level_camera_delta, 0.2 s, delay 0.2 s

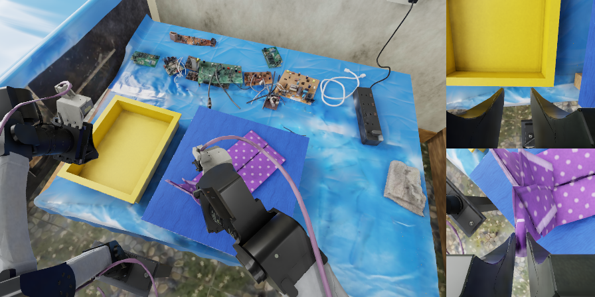R -34 525 133, -45 72 52, 86 21 46, 12. L -354 553 286, 19 83 53, 95 -1 -32, 29. Camera 814, 0 88 47, 100 0 0

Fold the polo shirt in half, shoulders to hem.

R544457540487489522488 L500500500500500500501
